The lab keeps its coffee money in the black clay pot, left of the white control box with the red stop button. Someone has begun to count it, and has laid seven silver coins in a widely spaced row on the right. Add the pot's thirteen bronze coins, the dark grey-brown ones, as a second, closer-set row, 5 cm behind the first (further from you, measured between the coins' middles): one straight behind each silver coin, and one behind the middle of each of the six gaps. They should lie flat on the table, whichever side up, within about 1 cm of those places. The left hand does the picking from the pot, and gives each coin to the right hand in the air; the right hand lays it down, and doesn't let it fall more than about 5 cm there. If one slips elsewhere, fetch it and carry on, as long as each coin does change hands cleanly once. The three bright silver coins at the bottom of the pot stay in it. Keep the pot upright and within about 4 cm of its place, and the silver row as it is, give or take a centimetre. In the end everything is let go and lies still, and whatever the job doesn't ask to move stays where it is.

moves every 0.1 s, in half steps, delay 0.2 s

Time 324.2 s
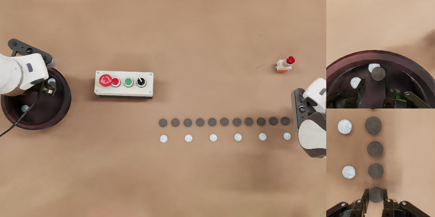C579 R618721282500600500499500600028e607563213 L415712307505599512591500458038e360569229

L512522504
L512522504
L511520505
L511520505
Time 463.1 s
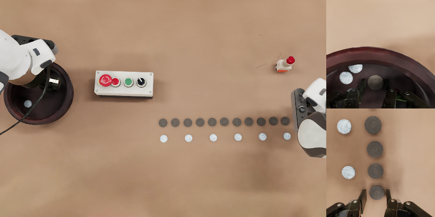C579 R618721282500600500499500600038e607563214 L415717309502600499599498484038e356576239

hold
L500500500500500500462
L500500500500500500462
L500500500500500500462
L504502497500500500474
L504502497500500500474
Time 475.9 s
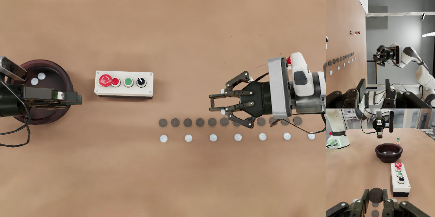C579 R536667285411546501500499600028e602557194 L455658287600500503500400499038e345564222

R581516496496498476490 L486496493
R591522497496498471490 L490494493
R572514498497500479490 L493496492
R574514499497500479490 L493496492
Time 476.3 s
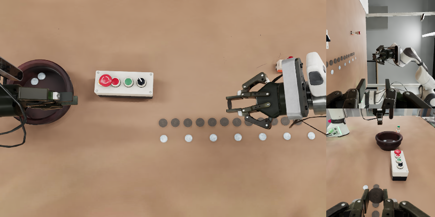C579 R550670284418557500500499600028e604557191 L453658287600500503500400499038e345563221

R581520496498500477490 L492496494
R591524497498498472490 L495498497
R572516498497500479490 L496498498
R575518497498500477490
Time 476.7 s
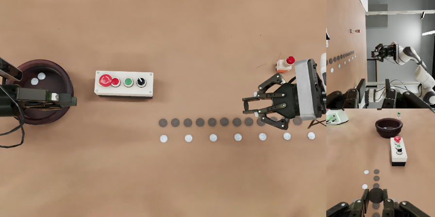C579 R561674284424566501500499600028e605557189 L452657286600500501500400499038e345563221

R580522497497500474490
R593526497496500471490
R572518498497500479490
R577520498498500477490
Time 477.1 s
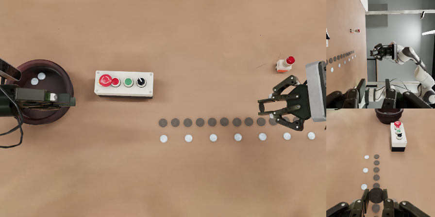C579 R572677284432574501500499600028e605557188 L452657285600500501500400499038e345563221

R581526498497498474490
R593530497497500470490
R572522498498500477490
R574526499498500477490
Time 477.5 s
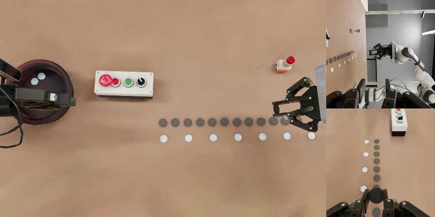C579 R582681283440580501500499600028e606557187 L452657285600500501500400499038e345563221

R580532497497500474490
R591538497497500470490
R574530499496500476490
R573536501496500473490
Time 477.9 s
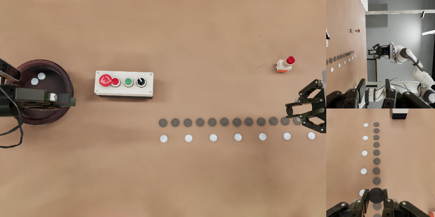C579 R594685283451587502500498600028e606557187 L452657285600500501500400499038e345563221

R580542502495500470490
R590552503495500466490
R572546505496498473490
R572554505494498472490
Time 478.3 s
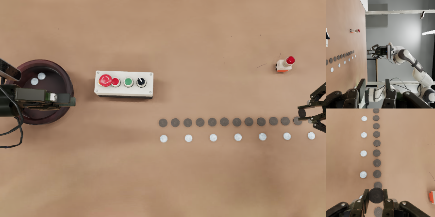C579 R605689282463593502500498600028e606557187 L452657285600500501500400499038e345563221

R575564506494498468490
R581572507494500463490
R580582506496500460490
R571584506495498462490
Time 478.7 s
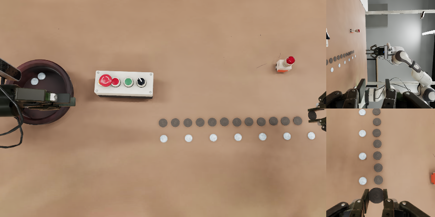C579 R615695281476597502500498600028e607557190 L452657285600500501500400499038e345563221

R559580507494498463490
R538560510495498475490
R528554512496498482490
R522550513496498487490
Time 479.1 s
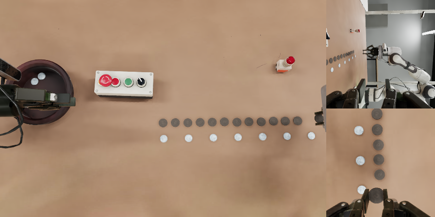C579 R623704280492600502500498600028e607558196 L452657285600500501500400499038e345563221

R523548512496498489490
R521546511496500491490
R517538511496500494490
R515536510496498494490
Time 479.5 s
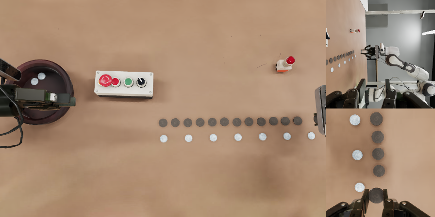C579 R626709281497600502500498600028e608559201 L452657285600500501500400499038e345563221

R513534511496498496490
R513534511
R513532511
R512532513
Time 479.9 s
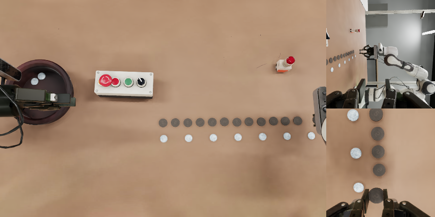C579 R626712280498600501500499600028e608560204 L452657285600500501500400499038e345563221

R511532514
R509530513
R508526515
R508522515
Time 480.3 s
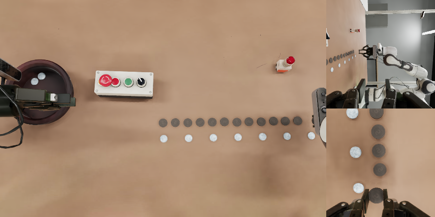C579 R627714280498600501500499600028e608560206 L452657285600500501500400499038e345563221

R508520515
R508518515
R508518515
R508518515
R506514514
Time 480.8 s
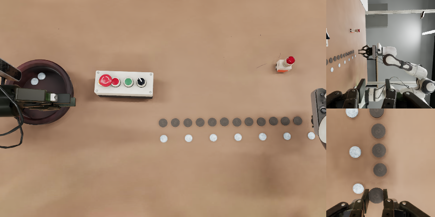C579 R627715280499600501500499600028e608561207 L452657285600500501500400499038e345563221

R504510509
R502504505
hold
R499494497
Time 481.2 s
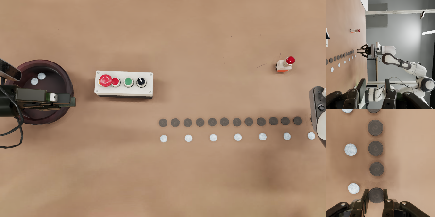C579 R628717282500600499499501600028e609562211 L452657285600500501500400499038e345563221

R499492497
R499492497
R499492497
R499492497
R499492497
R499492497
R499492497
R498494495
R498496495
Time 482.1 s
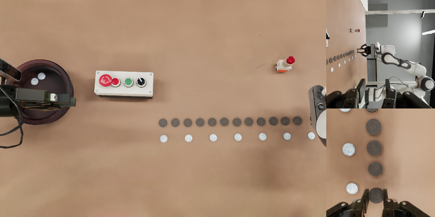C579 R628717283500600499499501600028e609562211 L452657285600500501500400499038e345563221

R497498492
R498500490
R497506492
R496512494
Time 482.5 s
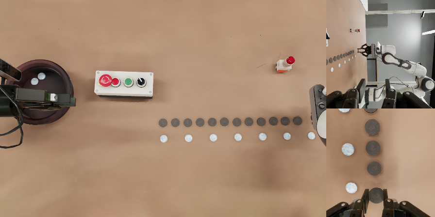C579 R628716283500600500499500600028e609562211 L452657285600500501500400499038e345563221

R497514496
R496516500
R496518503
R497520505
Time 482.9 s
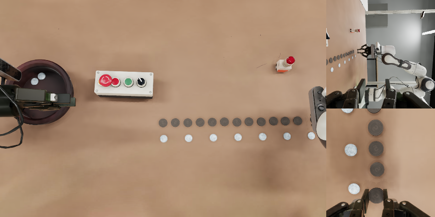C579 R628717281500600499499501600028e609562211 L452657285600500501500400499038e345563221

R498522508
R498522508
R498524508
R498526508
